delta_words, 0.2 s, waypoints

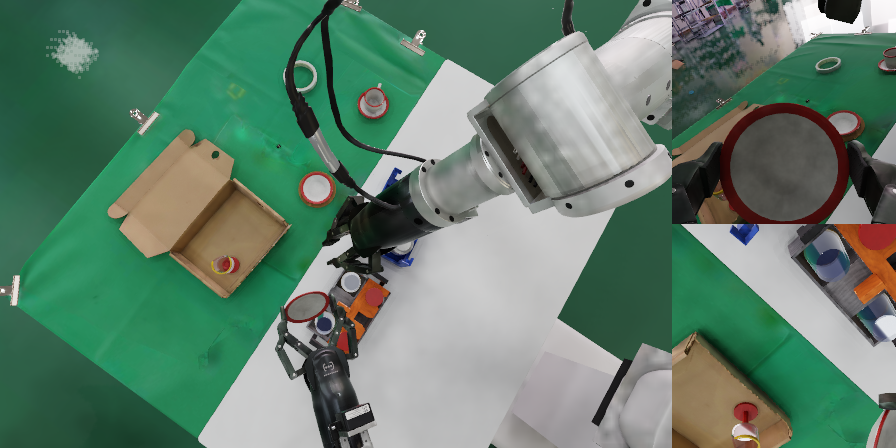R -5 559 40, -49 85 -20, 23 -10 -97, 27. L -51 629 -49, -31 30 90, 92 33 21, 86. Camera 886, 0 99 15, 100 0 0

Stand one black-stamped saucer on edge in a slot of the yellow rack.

R right 0 tipaway 0 close 1 L right 5 away 25 tipaway 3 tipleft 2 close 15
